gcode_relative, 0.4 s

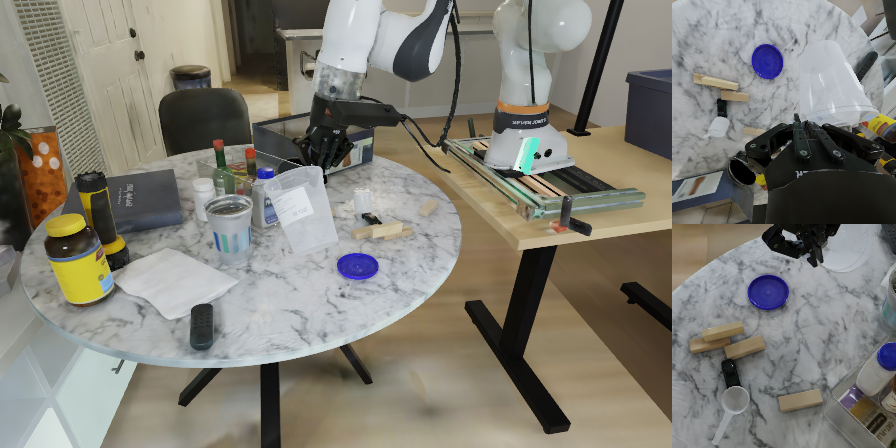R 537 197 177, 23 -2 -97, 88 44 20, 8. Camera 633 942 501, -16 -86 -49, -98 18 0

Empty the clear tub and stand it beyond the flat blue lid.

G91 G1 X6.9 Y13.0 Z-14.7 A-15.0 B-5.8 C3.1 S0.4
